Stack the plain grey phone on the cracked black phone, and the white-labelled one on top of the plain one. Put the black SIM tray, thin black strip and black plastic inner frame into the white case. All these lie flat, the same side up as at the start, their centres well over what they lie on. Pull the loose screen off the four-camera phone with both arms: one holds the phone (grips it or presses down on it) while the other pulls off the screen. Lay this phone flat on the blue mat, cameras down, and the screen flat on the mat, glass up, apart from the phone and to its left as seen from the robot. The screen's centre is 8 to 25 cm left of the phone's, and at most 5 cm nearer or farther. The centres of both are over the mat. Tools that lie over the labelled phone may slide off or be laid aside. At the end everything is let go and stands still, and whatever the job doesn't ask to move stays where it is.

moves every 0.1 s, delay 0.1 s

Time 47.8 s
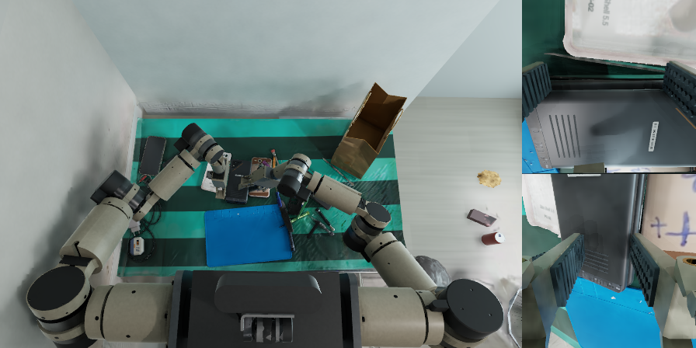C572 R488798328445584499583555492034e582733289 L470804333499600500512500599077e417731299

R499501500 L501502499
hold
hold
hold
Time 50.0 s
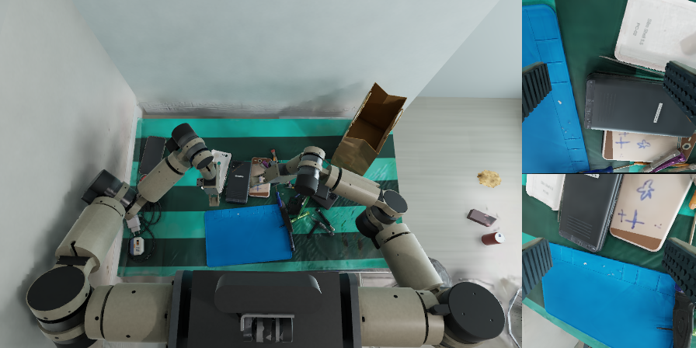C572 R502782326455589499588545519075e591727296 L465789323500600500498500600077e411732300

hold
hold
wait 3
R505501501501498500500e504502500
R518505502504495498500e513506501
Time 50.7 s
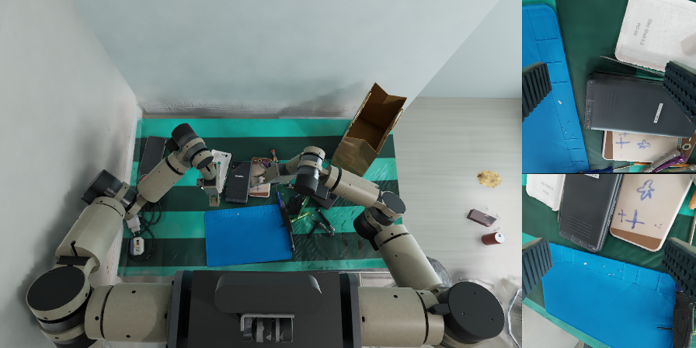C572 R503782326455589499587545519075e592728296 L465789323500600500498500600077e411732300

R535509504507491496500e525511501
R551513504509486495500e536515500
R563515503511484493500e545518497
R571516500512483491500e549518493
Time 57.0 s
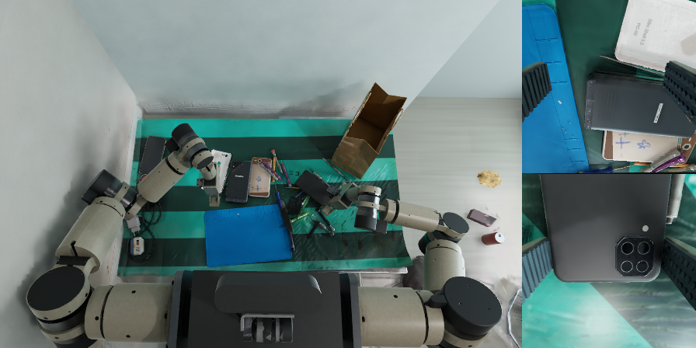C572 R567810319482597513563501578072e639740284 L466789323500600500497500600077e411732300

R500495500
R500489501
R500484501
R492475497494505502490
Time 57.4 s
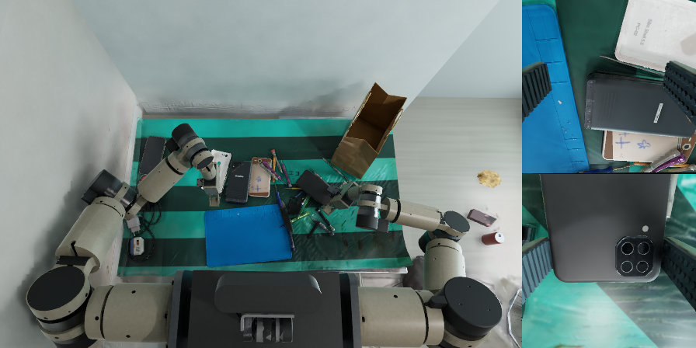C572 R567806319482598513563501578072e638739285 L466789323500600500497500600077e411732300

R484468493488509504490
R476466491486510505490
R471466489486510504490e468498513
R466466486486510504490e461502510
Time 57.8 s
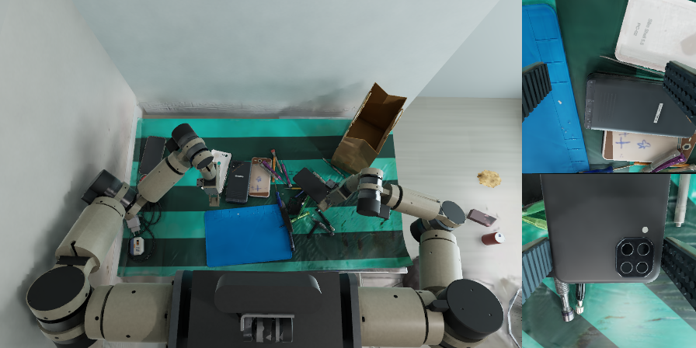C572 R560793315478597498572518567072e632734291 L466789323500600500497500600077e411732300

R460466482486510505490
R458466482486510505490
R456466481486510504490e460495506
R475480490492506502490e473501501
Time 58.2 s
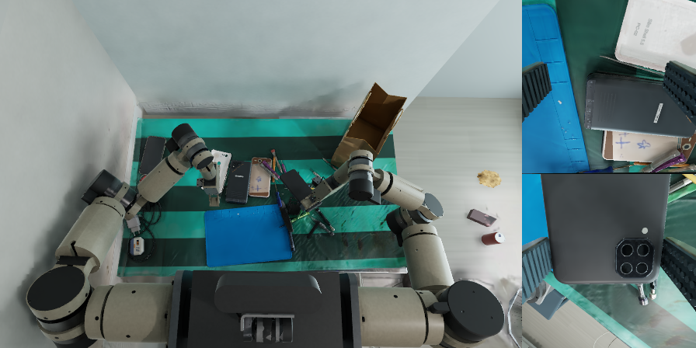C572 R543779308470593481579536549072e618732296 L466789323500600500497500600077e411732300

R492495497
hold
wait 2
R497501497499500501490e500502499
R488504490496502504490e500507496
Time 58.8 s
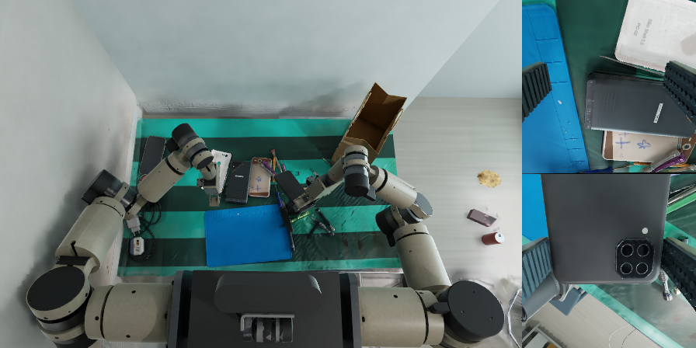C572 R538775306467592478580539545072e611733296 L466789323500600500497500600077e411732300

R476506480490506507490e500512493
R466507470485509510490e499517489
R458506463481511512490e498523485
R452503458476513513490e497525482
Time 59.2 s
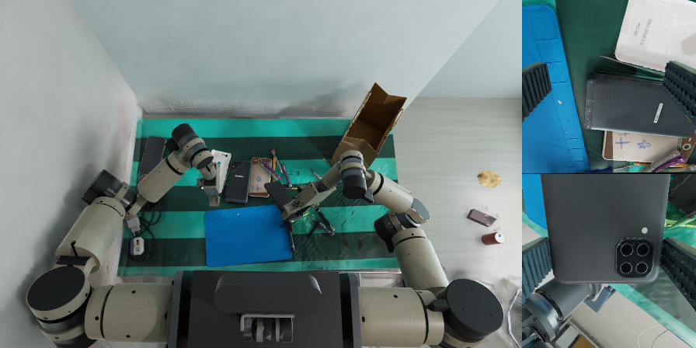C572 R525777296453582467578556528072e611739292 L466789323500600500497500600077e411732300

R448497457472516513490e496527479
R446491460468518513490e496528475
R447485465465519512490e496528472
R451482472463521510490e497528470
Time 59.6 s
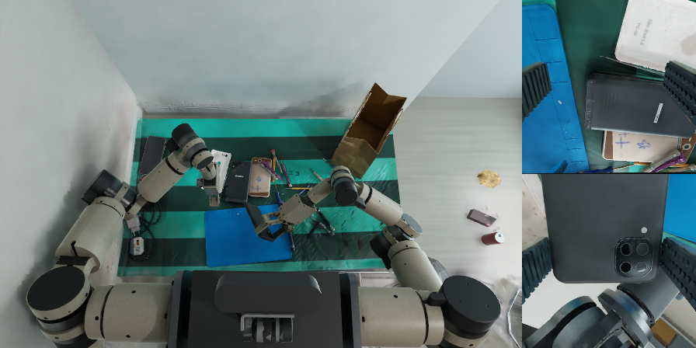C572 R502774280428551453565574480072e610750283 L466789323500600500497500600077e411732300

R456481481462521509490e498527467
R462483491462521508490e497524466
R467487499463520506490e497521467
R473493505465518505490e497518469
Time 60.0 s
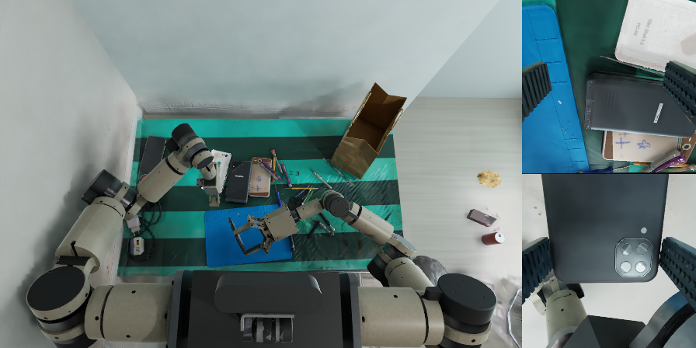C572 R483765275408513462538553424072e608761269 L466789323500600500497500600077e411732300

R479497509467517504490e497515471
R486502510471514502490e498512473
R490505509476511501490e498509478
R493505507483509501490e499506484
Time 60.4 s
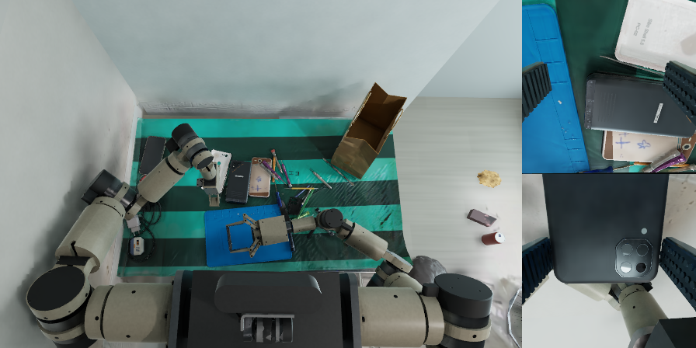C572 R475765280401494484515513402072e607767258 L466789323500600500497500600077e411732300

R497504503490505500490e500503491
R499502500496501500490e500501497
hold
hold
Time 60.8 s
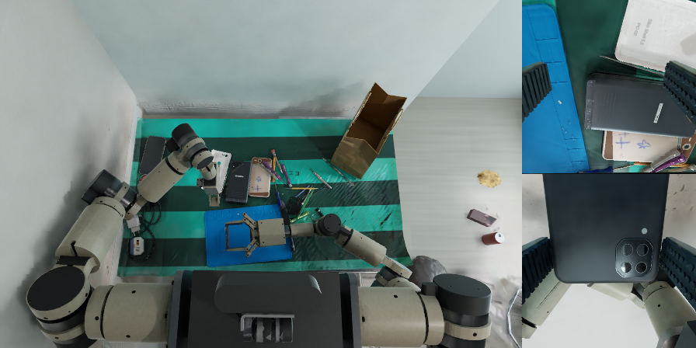C572 R473766281401492491509500400072e607768254 L466789323500600500497500600077e411732300

hold
hold
R500506500 L503500497
R500512501 L505501494
R500513501 L506501492
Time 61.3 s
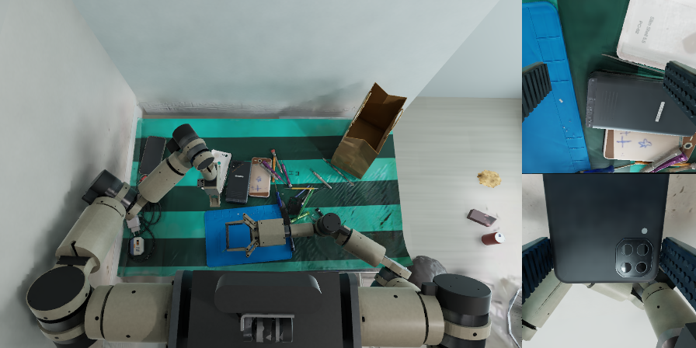C572 R473768281401492491509500400072e606768253 L466789322500600500497500600077e411732300

R500509500 L505501494
R506504501 L505501494
R512503501 L506501492500499500500
R513503502 L507501492
